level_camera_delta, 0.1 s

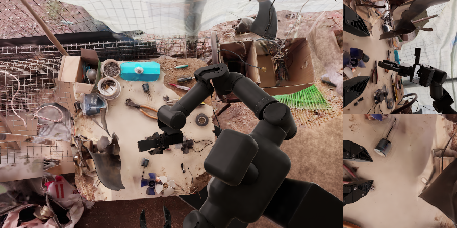R -113 1345 66, -43 89 -12, -25 0 97, 41. L -82 1221 -205, -18 22 96, 97 22 13, 85. Camera 1418, 0 99 17, 100 0 0

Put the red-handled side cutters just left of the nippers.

R510503516499526497499 L500500500500500500501
